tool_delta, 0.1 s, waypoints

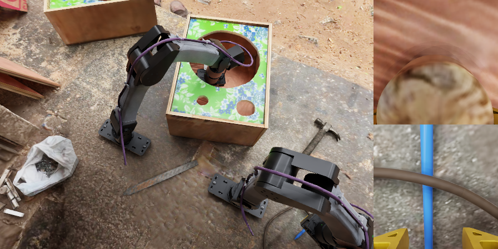R 395 824 -11, 10 99 6, 62 -1 -79, 33. L 83 838 538, -9 97 24, 99 6 10, 55. Camera 866, 0 92 39, 100 0 0

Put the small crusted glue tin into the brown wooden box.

R500500500500501500501 L506489495506503501494
